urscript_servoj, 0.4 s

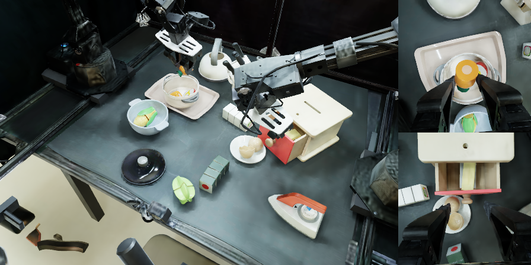R joints 18 12 14 -20 87 142, -28 -147 115, 46 -26 -85, -47 -88 2, 51. L joints 7 -6 34 17 57 -78, 86 170 108, 25 -7 -96, -25 -97 0, 32. Camera -530 -223 631, 58 32 -75, 48 -88 0
servoj([0.3106, 0.2122, 0.2406, -0.3558, 1.5241, 2.4700]) # right
rq_move(49) # right
servoj([0.1228, -0.1039, 0.5996, 0.2992, 0.9935, -1.3609]) # left
rq_move(126) # left

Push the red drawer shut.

servoj([0.2319, 0.1808, 0.4023, -0.3932, 1.3773, 2.4554]) # right
rq_move(47) # right
servoj([0.0991, -0.0479, 0.6273, 0.3262, 0.9822, -1.6196]) # left
rq_move(187) # left
